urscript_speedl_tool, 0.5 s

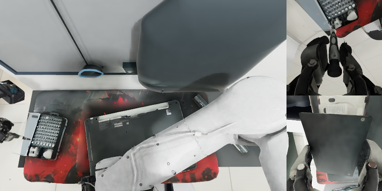R -60 695 -32, 0 100 3, -20 -3 98, 80. L -389 562 78, 4 100 -7, 83 -8 -55, 16. Camera 760, -1 94 33, 100 1 0

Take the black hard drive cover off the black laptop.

speedl(in_tool([-0.141, 0.045, -0.008, 0.06, -0.01, 0.12]), a=5) # right
rq_move(128) # right
speedl(in_tool([0.000, 0.000, 0.000, 0.00, 0.00, 0.00]), a=5) # left
rq_move(255) # left
